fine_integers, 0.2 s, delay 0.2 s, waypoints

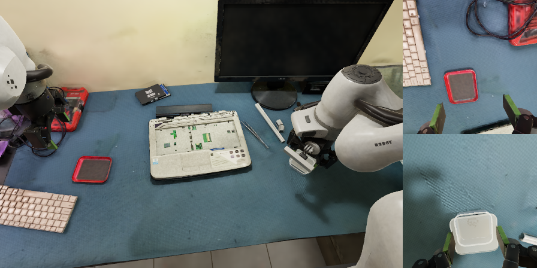R 364 -357 34, 1 1 -100, 74 67 1, 67. L 453 332 147, 0 0 -100, 99 -15 0, 88. Camera 6 -6 723, 58 -6 -81, -11 -99 0
36371,-35730,3447,12722,28713,176,6663,45317,33199,14676,-23777,-20485,26,8760

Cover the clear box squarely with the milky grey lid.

36358,-35965,2809,12808,28645,29,2599,45277,33174,14661,-23819,-20586,29,8760
